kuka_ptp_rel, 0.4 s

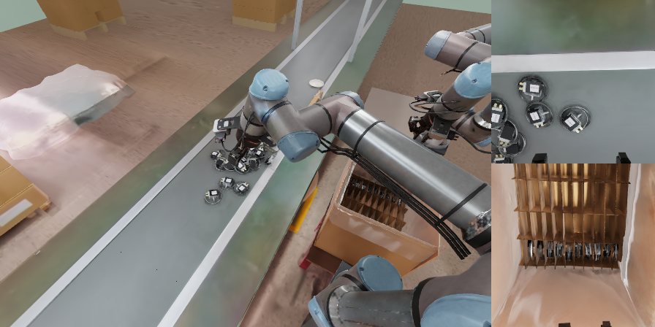R joints 160 -78 76 -69 -101 -207, 85 -8 375, 7 -37 -93, 98 17 1, 24. L joints 72 -104 104 -109 -85 -23, 496 507 412, 33 0 -94, -12 99 -4, 53. Camera 143 874 958, 44 -49 -75, -76 -65 -2

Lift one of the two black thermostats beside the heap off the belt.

R: GRIP(24.5)
L: PTP_REL {A1 -0.07, A2 15.69, A3 -5.53, A4 -4.48, A5 -1.86, A6 -5.26}
L: GRIP(52.2)
